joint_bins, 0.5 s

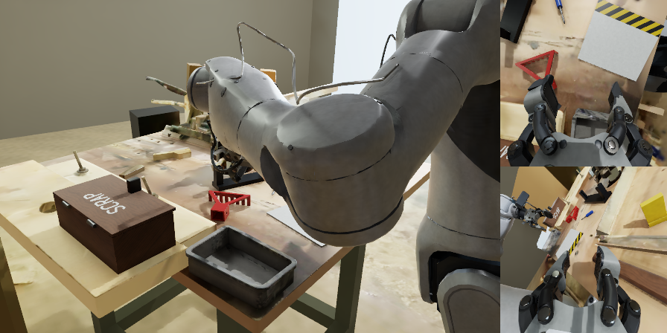R joints -140 -80 109 -135 -22 -38 38, 230 -151 99, 68 71 -18, 43 -58 -69, 41. L joints 89 -24 -93 -120 18 -53 -62, 319 253 116, 13 -54 -83, -98 -21 -2, 80. Camera -155 789 427, 64 -67 -37, -73 -69 0

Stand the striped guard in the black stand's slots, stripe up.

94 112 106 133 120 113 113 85 103 154 178 126 162 113 168 169
